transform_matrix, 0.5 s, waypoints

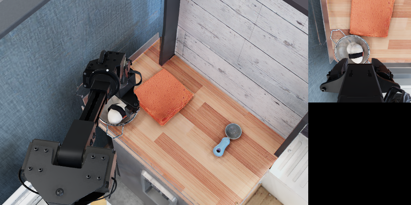R 230 163 87, 0 1 -100, 1 -100 -1, 49. Camera 12 -133 853, 31 29 -91, 68 -73 0
matrix: 1.000 0.012 -0.004 0.230 0.012 -1.000 0.008 0.163 -0.004 -0.008 -1.000 0.087; gripper: 0.049

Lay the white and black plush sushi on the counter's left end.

matrix: 0.999 0.037 -0.005 0.224 0.037 -0.999 0.006 0.175 -0.004 -0.006 -1.000 0.073
